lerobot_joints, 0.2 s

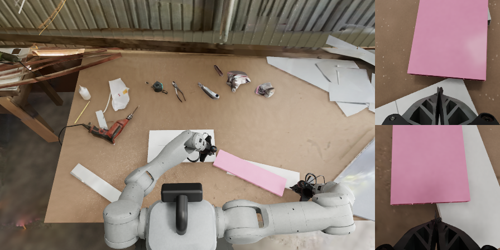R joints -98 16 29 -71 52 -40 35, 209 -580 73, 33 31 -89, 85 -51 14, 0. L joints 50 -88 -36 -75 32 25 -70, 412 -175 70, 7 -51 -86, -91 32 -26, 0. Camera -91 -15 1292, 49 -1 -87, -1 -100 1
{"right_j1.pos": -98.3, "right_j2.pos": 16.0, "right_j3.pos": 28.6, "right_j4.pos": -70.9, "right_j5.pos": 52.5, "right_j6.pos": -39.6, "right_j7.pos": 35.3, "right_grip.pos": 0, "left_j1.pos": 50.1, "left_j2.pos": -87.8, "left_j3.pos": -36.1, "left_j4.pos": -75.0, "left_j5.pos": 31.9, "left_j6.pos": 25.5, "left_j7.pos": -69.6, "left_grip.pos": 0}

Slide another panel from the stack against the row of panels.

{"right_j1.pos": -98.6, "right_j2.pos": 15.0, "right_j3.pos": 29.2, "right_j4.pos": -70.6, "right_j5.pos": 51.6, "right_j6.pos": -39.2, "right_j7.pos": 34.7, "right_grip.pos": 0, "left_j1.pos": 50.4, "left_j2.pos": -88.3, "left_j3.pos": -35.7, "left_j4.pos": -74.2, "left_j5.pos": 32.0, "left_j6.pos": 25.0, "left_j7.pos": -68.8, "left_grip.pos": 0}
